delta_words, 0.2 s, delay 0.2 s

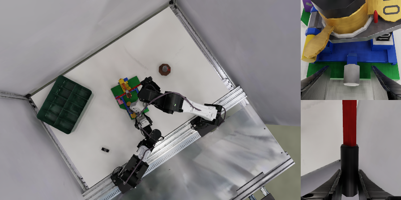R -14 1067 174, -48 75 45, -57 -66 49, 20. L -64 1380 7, -45 25 86, 88 -2 47, 48. Camera 1425, 0 100 8, 100 0 0

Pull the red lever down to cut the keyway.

R left 1 tipaway 0 close 20 L right 1 down 5 away 3 cw 1 close 1
